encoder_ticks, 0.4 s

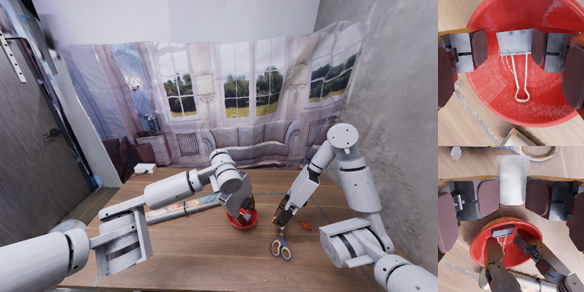R joints 156 -89 74 84 53 -136 -10, 489 -275 102, -4 33 -94, -83 51 21, 23. L joints -144 -115 158 -66 -34 85 57, 558 -156 53, 23 -33 -91, -64 65 -40, 58. Torso joints 342. Base. Camera 49 -3 717, 89 -2 -46, -2 -100 0
3823,1033,2896,3005,2647,504,1933,23,405,735,3848,1292,1657,3011,2697,58,342,0,0,2048

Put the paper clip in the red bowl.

3823,1033,2896,3005,2647,504,1933,22,333,736,3804,1259,1602,3089,2639,96,342,0,0,2048
